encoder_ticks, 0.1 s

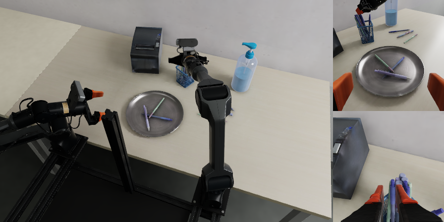R joints 19 122 -87 -7 4 13, 520 -19 163, 76 39 -51, 43 -90 -4, 18. L joints -45 6 -5 1 23 -1, 127 177 190, 68 -66 -31, -70 -71 -3, 98. Camera -398 -278 1019, 56 21 -80, 36 -93 0
2270,3433,1063,1965,2090,2197,18,1534,2111,1987,2056,2310,2036,98

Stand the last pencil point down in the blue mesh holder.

2276,3372,1102,1977,2121,2190,18,1534,2111,1987,2056,2310,2036,100
